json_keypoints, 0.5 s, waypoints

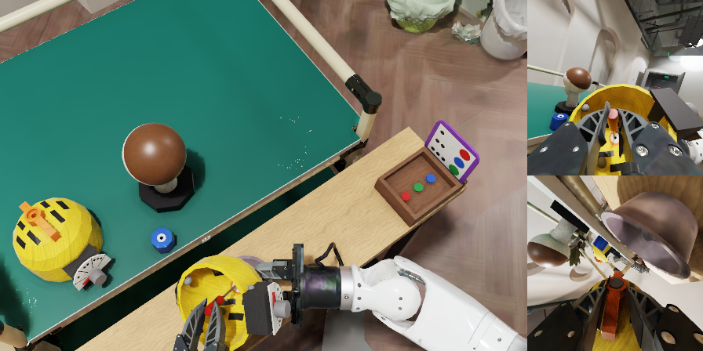R 355 3 50, 58 81 -5, -67 44 -60, 30. L 329 78 132, 70 -70 10, -70 -65 30, 13. Camera 141 101 964, 36 -23 -90, -54 -84 0
{"right": {"points": [285.9, -94.2, 55.2, 372.2, -7.6, 64.8, 338.6, 14.6, 34.4]}, "left": {"points": [244.7, 162.5, 119.4, 317.6, 67.2, 136.5, 340.9, 89.1, 126.6]}}

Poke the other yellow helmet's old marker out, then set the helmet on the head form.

{"right": {"points": [286.0, -92.3, 55.9, 361.7, 1.4, 56.6, 348.3, 10.1, 44.6]}, "left": {"points": [238.8, 170.2, 124.8, 316.2, 79.0, 139.2, 330.1, 92.1, 133.2]}}
